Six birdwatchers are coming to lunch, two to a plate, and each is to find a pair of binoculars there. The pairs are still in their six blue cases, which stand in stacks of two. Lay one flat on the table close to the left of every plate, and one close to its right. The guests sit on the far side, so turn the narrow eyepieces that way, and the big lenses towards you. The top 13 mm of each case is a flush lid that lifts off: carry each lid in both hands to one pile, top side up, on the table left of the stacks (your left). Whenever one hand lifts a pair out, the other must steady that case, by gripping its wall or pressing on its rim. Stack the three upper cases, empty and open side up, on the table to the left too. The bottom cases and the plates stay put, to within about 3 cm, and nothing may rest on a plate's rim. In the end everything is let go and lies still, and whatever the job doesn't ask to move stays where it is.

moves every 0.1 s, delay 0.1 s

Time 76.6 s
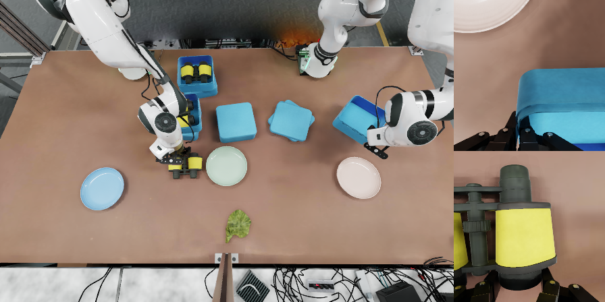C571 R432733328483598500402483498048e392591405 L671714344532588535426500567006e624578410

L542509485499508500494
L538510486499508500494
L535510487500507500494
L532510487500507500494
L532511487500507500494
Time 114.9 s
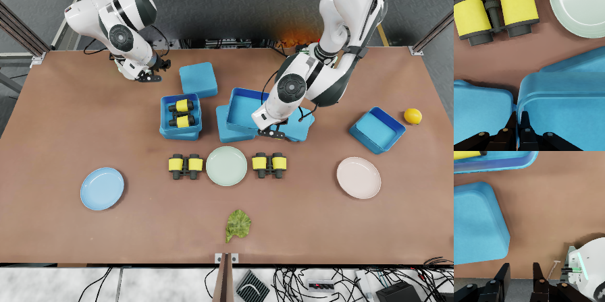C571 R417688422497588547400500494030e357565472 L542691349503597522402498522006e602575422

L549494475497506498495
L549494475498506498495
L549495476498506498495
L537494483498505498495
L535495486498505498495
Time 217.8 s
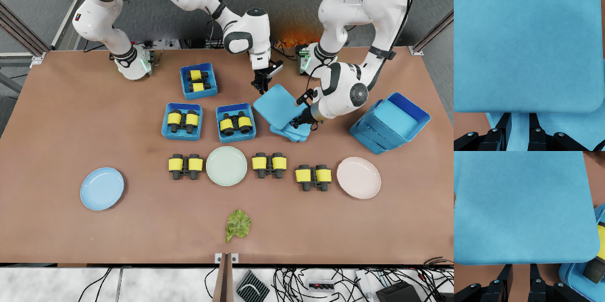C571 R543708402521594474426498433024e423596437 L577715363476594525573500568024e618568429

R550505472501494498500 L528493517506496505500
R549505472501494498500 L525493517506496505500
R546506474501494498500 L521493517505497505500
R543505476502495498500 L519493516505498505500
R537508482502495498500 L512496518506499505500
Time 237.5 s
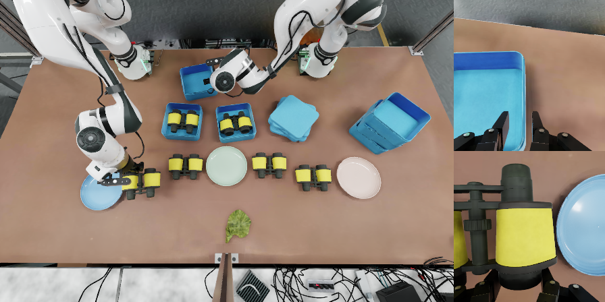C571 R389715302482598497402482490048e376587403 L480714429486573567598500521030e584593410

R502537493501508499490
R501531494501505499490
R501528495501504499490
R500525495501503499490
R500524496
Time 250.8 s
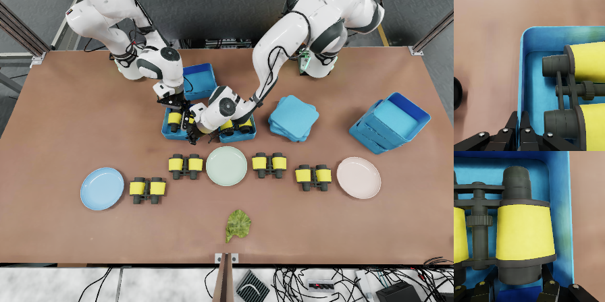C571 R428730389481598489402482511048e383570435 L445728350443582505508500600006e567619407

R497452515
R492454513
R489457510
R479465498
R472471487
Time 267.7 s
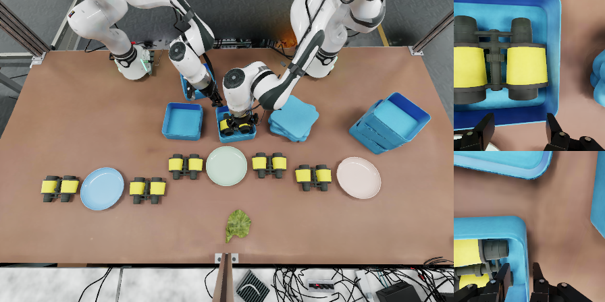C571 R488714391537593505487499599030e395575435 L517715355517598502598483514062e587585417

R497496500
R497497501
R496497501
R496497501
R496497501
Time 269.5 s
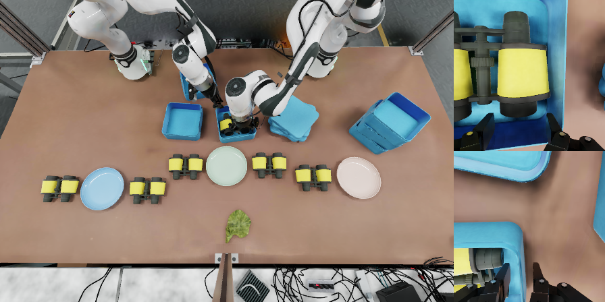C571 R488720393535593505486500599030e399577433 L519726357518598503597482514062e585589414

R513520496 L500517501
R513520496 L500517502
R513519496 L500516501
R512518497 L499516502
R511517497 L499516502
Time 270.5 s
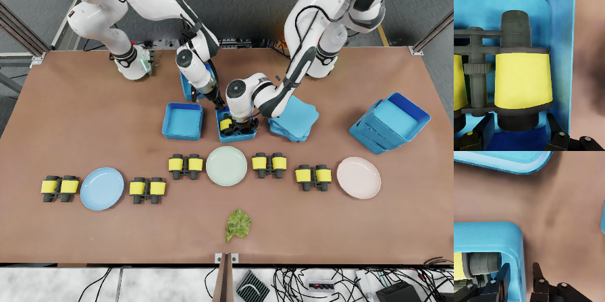C571 R491725393536593505486500599030e402581430 L519731358518598503597482514062e584590413

R505509497 L500506500
R503505499 L500503500
hold
R500497501
R499496502
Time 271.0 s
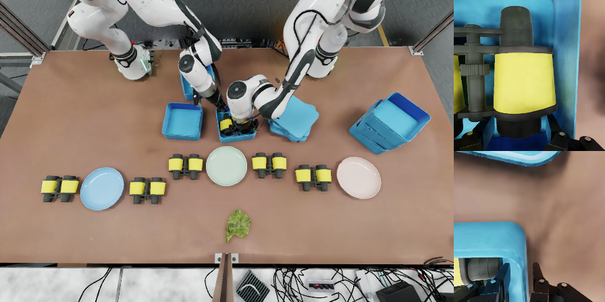C571 R493728392537593506486500599030e404583427 L519733358517598502598483514062e583591413

R498496501
R498497501
R497497501
R497497501
R497497501
R497497501
R497497501
R497497501500500500470 L500498500500499500460
R497497501500499500470 L500498500500499500460
R497498502500499500471 L500499500500500500460
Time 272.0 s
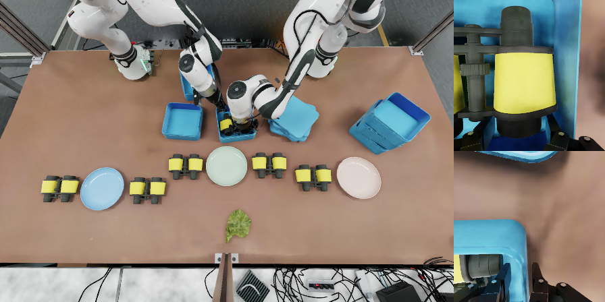C571 R493728392537593505486500599020e404583427 L519733358517599502598483514055e583591413

R497500502500500501487 L500499500500500500460
R498500501500500500494 L500497500500500500460
R499500501500500500494 L500496500500500500460
R499500501500500500494 L501482496
L501469493
L502458490
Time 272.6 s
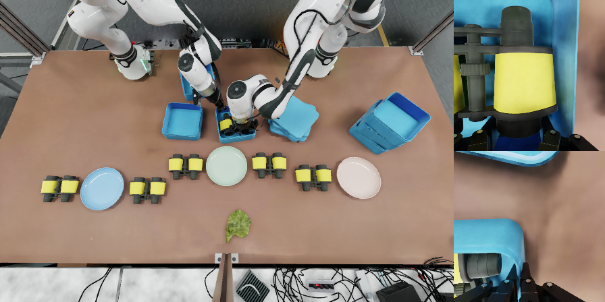C571 R492727392537593505485500599005e404583427 L519732358517599502597483514048e584590413

L503453491
L504456493
L504467496
L505475497504500501490
L505482498504500501490
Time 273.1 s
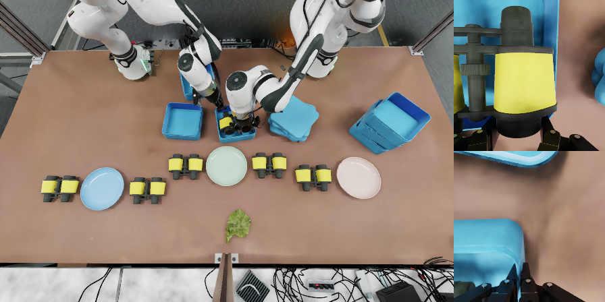C571 R492727392537593505485500599005e404583427 L520719354518598499597482516048e587585416

L504485499505499501490
L503486500505499502490
L502486501505499502490
L501485502505499502490
L501485502505499502490
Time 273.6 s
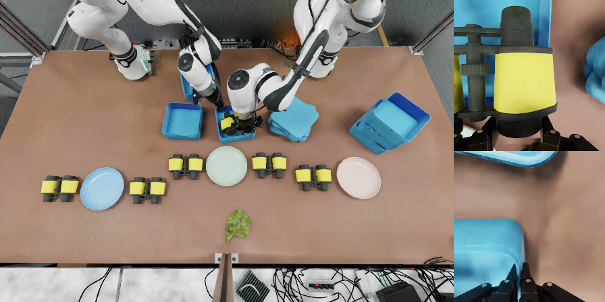C571 R492727392537593506486500599005e404583427 L522715351519598499597482518048e588584417

L501485502505499502490
L500488503505500502490
L500491504505500502490
L499493505505500502490
L498494506505500502490
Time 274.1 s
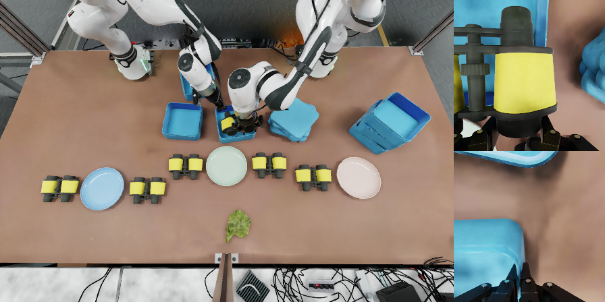C571 R492727392537593506486500599005e404583427 L522713350519598499596481519048e589583418

L498494506505501502490
L498494506505501502490
L499495504504501502490
L499496503503500502490
L499498502
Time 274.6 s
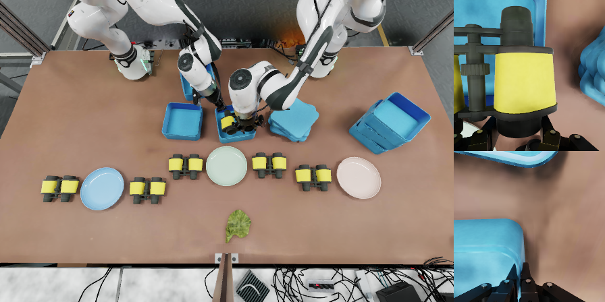C571 R492727392537593505486500599005e404583427 L522711351518598502597482518048e589583418

hold
hold
hold
hold
L511497492500494500490
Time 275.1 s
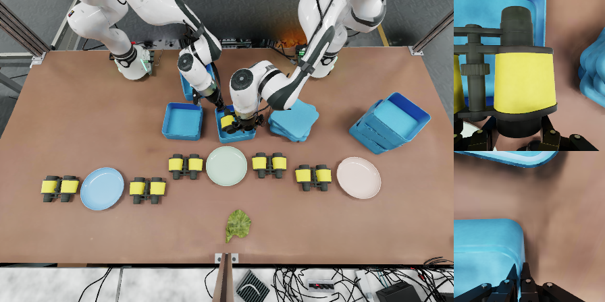C571 R492727392537593505486500599005e404583427 L522711352517599504597483517048e590583417

L522493485500488500490
L533491477499482499490
L540491473499478499490
R501501499500500500524 L542493473498477499490
R501501499500500500524 L543496476499476499490
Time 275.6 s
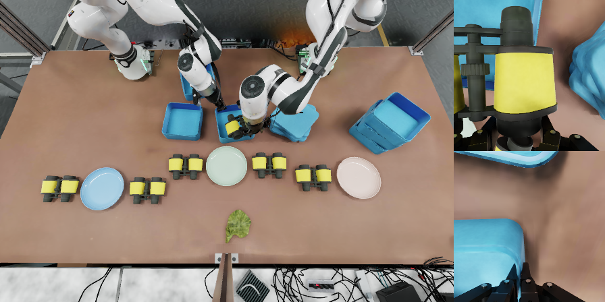C571 R492727392537593505486500599005e404583427 L530709346516598507593483532048e593582416

R501500500500500500524 L543499478499476499490
R501500500500500500513 L544501480499476499490
R499491500 L544501481498476499490
R498481500 L544501481498475499490
R495467500 L543500482498476499490
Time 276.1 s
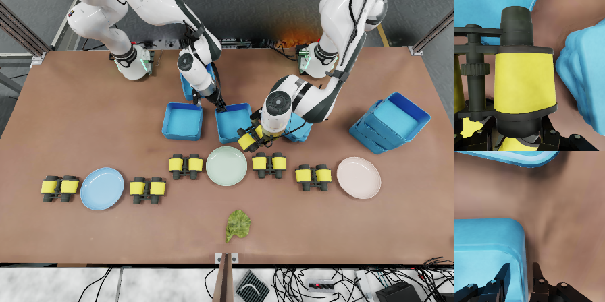C571 R493727392537593505486501599029e403582428 L546709336514598512581482557048e598581414

R492455501 L543500481498476499490
R489462504 L531500487498482499490
R487467506502500503500 L532500488499482499490
R486475508502500503500 L534501487499480499490
R487486507502501504500 L540501486499478499490
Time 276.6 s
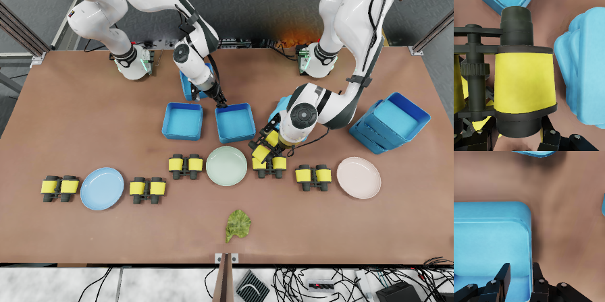C571 R493714390540592505485502599029e398577433 L559709329510598515565482574048e602581412

R489493506501501503500 L545501484499476499490
R490499505501501503500 L548502484499476499490
R492501505501501503500 L548502486499475498490
R493501504501501503500 L547502487499475498490
R494500504501501503500 L546502488499475498490
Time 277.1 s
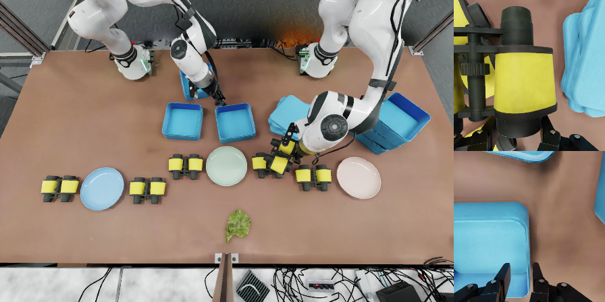C571 R492711391539592505485501599029e395574436 L575709323506598517542482589048e606581410

R495499504 L546502488499476498490
R496498503 L546502488499476498490
R497498502 L547503488499475498490
R498499500 L547503488499475498490
L548504489500475498490
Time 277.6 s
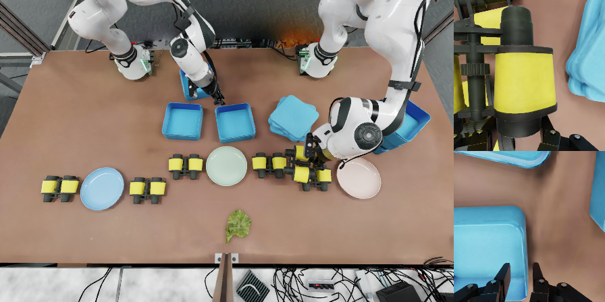C571 R490711392537593505486500599029e395574436 L592709318501598518515482597048e610581409

L548505489500476498490e515503493
L548505490500476498490e515503493
L548506490500475499490
L546506490500475499490
L546507491500475498490
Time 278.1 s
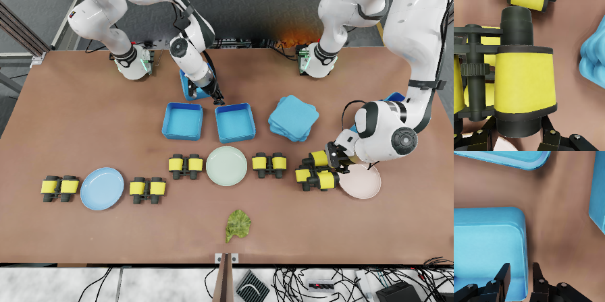C571 R490711392537593505486500599029e394574437 L610709315496598518486482597048e616581407

L548507491500476498490
L548508490500476498490
L549508490500475498490
L550508489500475497490
L551508489500475497490
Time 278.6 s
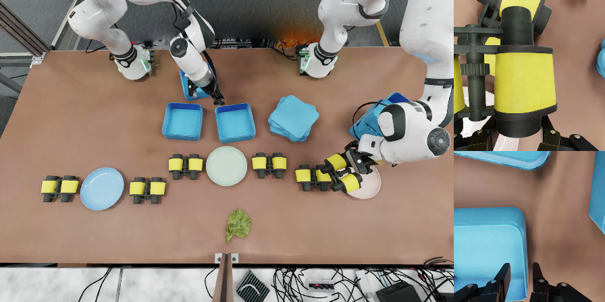C571 R490711392537593505486500599029e394574437 L627709313490598516459481589048e621581406

L551508489500476497490
L551507490500476497490
L551507491500475497490
L552507493501475497490
L552507495501475497490
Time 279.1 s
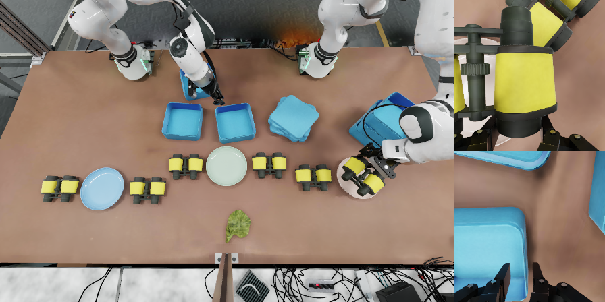C571 R490711392537593505486500599029e394574437 L644709312486598513436481574048e626583405

L552507496501476497490
L553507497501476497490
L553507497501476498490
L553507497501475498490
L553509497501475497490
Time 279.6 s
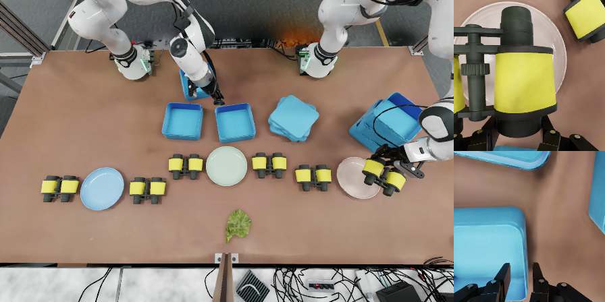C571 R490711392537593505486500599029e394574437 L662710313483598509417481553048e631584404

L552512498502475497490
L550517498502476497490
L548522498502476497490
L546529499502476497490
L545535499502475496490
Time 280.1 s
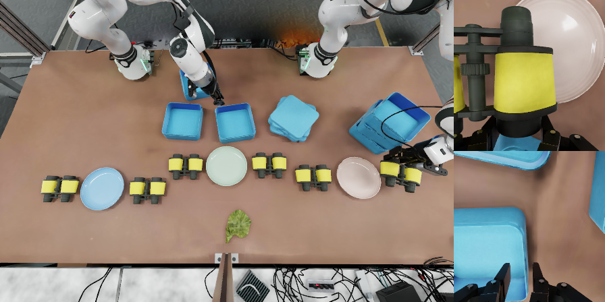C571 R490711392537593505486500599029e394574437 L678713315480598504406479527048e636587401

L542538498501477496490
L537537498501480496490e513523483
L531531497501485496490
R502499500 L523527496501489496490
R502499499 L516523494500493496490
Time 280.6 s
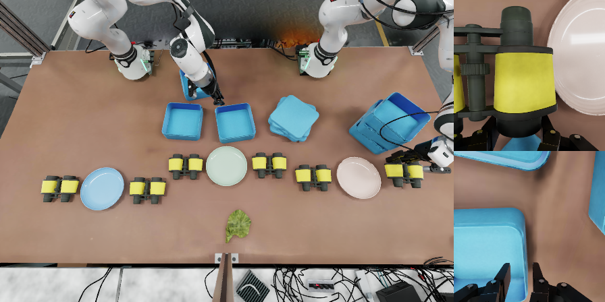C571 R490712392537593505486500599029e395574437 L688724317479598501402479505048e641593397

R502499499 L512522493500495496490
L510519493500496496490
L510518494500496496490
L511517494500496496490
L511517495500497496490
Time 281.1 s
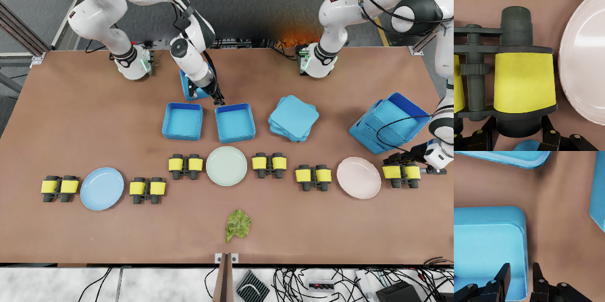C571 R490711392537593505486500599029e395574436 L689729316479598501402479502048e642596395

L511515495500497497490
L511514495500497497490
L512514495500497497490
L512512495500498496490
L511510495500498496490
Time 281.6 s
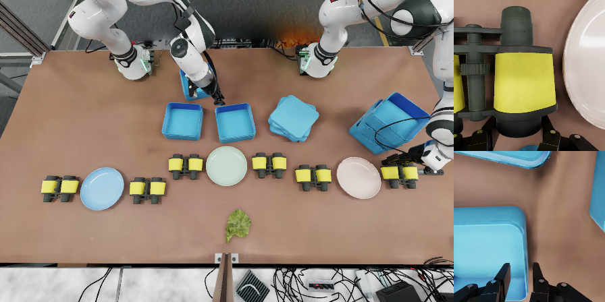C571 R490711392537593505486500599029e395574436 L689732316479598501402479501048e642597394

L511508495500498496490
L510508496500498496490
L510508496500498496490
L510508497500498496490
L509507497500498497490
L507505499
